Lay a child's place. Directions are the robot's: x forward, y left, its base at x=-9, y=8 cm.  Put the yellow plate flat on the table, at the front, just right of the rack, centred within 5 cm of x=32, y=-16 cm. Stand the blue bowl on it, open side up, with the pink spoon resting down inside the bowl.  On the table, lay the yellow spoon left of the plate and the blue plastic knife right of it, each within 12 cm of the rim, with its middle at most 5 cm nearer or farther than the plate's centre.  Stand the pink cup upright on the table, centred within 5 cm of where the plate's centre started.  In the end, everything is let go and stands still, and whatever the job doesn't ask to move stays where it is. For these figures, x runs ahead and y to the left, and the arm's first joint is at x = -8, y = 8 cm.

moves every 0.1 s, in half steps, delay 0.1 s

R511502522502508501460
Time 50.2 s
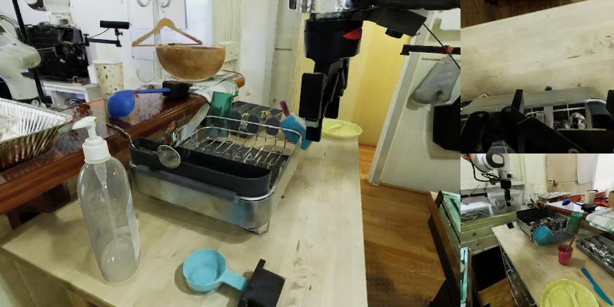C527 R538541348513599506443512419084e646441335

R522504545502516501460
R533504572502524504463
R543502589504530505473
R548500595504532508482
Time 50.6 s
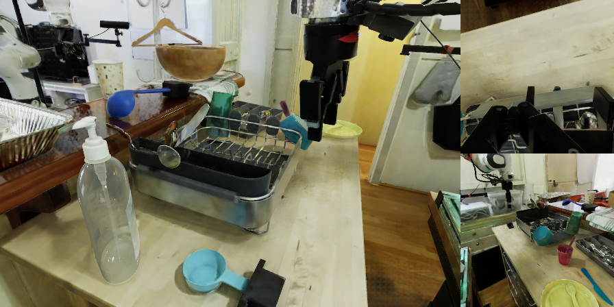C527 R541543354514599505438512423057e646441336

R540496569505526506492
R541496567505526506500
R543496571505528506500
R548498582507530507500
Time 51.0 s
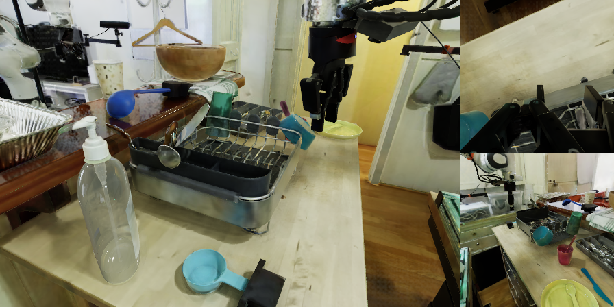C527 R546544365513599504428512432044e649441335

R540498569505524506500
R543498571507526505500
R543498574507528505500
R547498586508530506500
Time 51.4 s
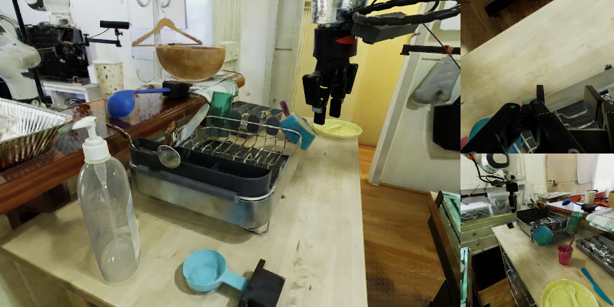C527 R551544376512599503419511442044e651441335

R538498571507524505500
R540498572507526505500
R543498574507528505500
R548500585508530506500
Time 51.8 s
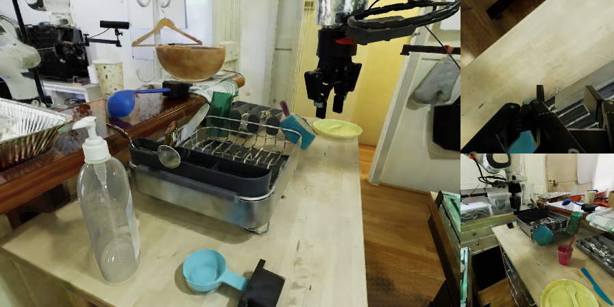C527 R556545387511599502412510453044e652441335

R540498569507524505500
R541498570507526505500
R542498573507528505500
R546500584507530505500
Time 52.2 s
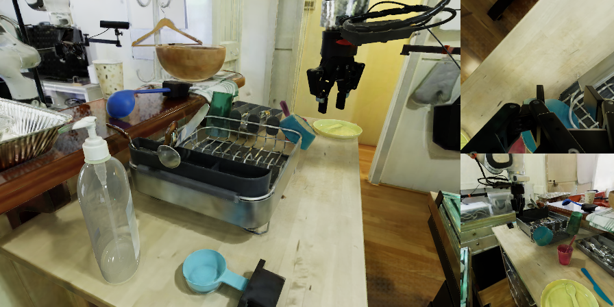C527 R561546397509600502407509465044e653441336

R539500566505524503500
R540502569505526503500
R538504575505528503500
R543506586505530503500
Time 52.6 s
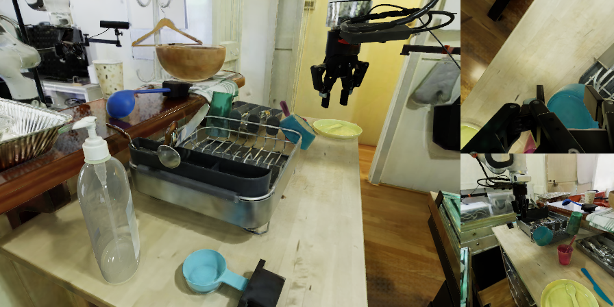C527 R567546408507600502403508478044e653441337

R533506572503524502500
R533510575503526500500
R532510581503528500500
R534512592504532501500
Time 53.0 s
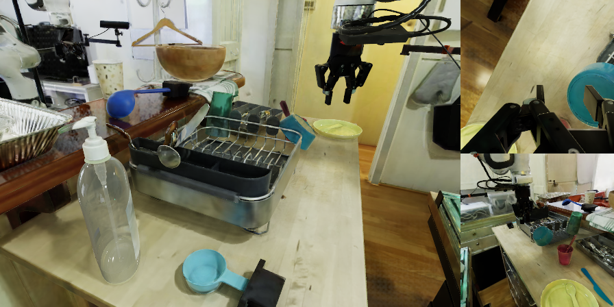C527 R573547417506600502401506491044e652441338

R526508579503524500500
R527512580503526500500
R527514584502528501500
R531516595503532502500
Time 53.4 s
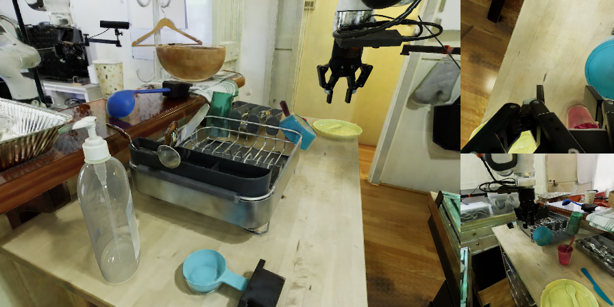C527 R578549428505600502400505504044e649441342

R526512579503526500500
R526516582503526500500
R525520583502528501500
R530524594502532501500
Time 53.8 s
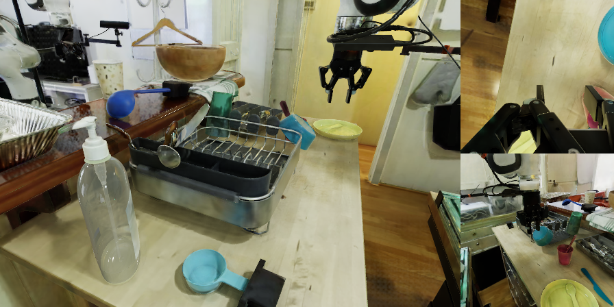C527 R583552438504600502402504517044e646441347

R526520579500526500500
R524524580500526500500
R522526581500528503500
R525530590500532503500
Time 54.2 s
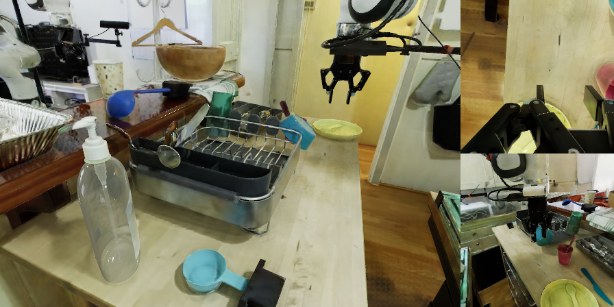C527 R588555449504600502405503530044e643442353

R519526574500526503500
R519530577499526502500
R520532580498530503500
R523536589499532504500
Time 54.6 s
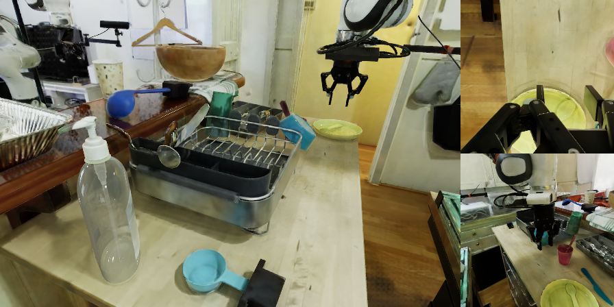C527 R592560459504600502409503542044e640444360

R518530576500526503500
R519532577500526503500
R520534580498530503500
R523536589499532504500
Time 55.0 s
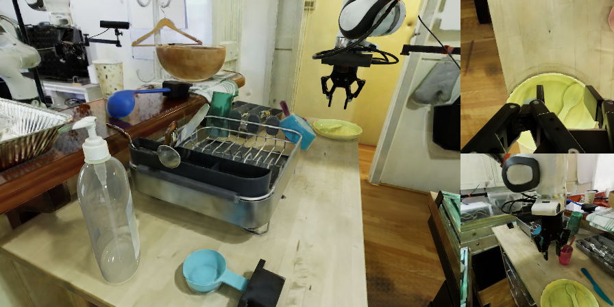C527 R596565468503600501415502553044e636447368

R519530577499526502500
R518536579499528502500
R517540577499528502500
R517540577500530503500
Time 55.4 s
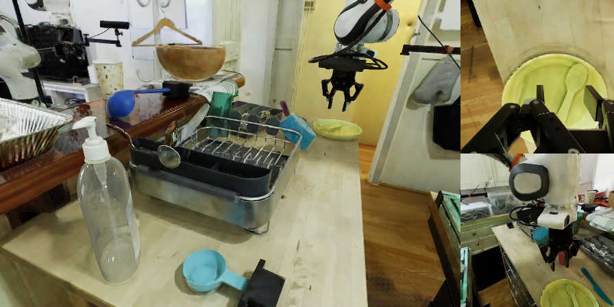C527 R600570478502600500423501564044e633451376

R514534568500524503500
R510534558500522503500
R504530549500518503500
R502528543500518503500
